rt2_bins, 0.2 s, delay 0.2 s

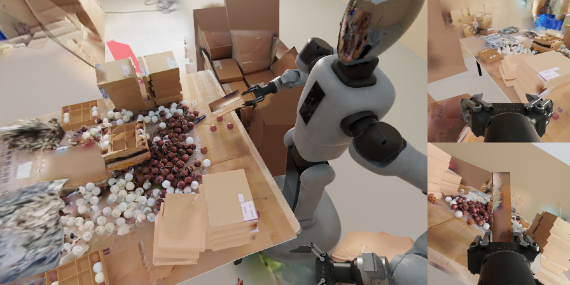R 214 -395 171, 97 20 -16, 25 -84 48, 45. L 297 462 334, 75 -29 -59, -37 -93 -2, 102. Camera 528 584 1138, -10 -60 -80, -99 17 -1

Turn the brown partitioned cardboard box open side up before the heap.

0 133 163 111 73 117 142 169 128 128 128 128 128 128 0
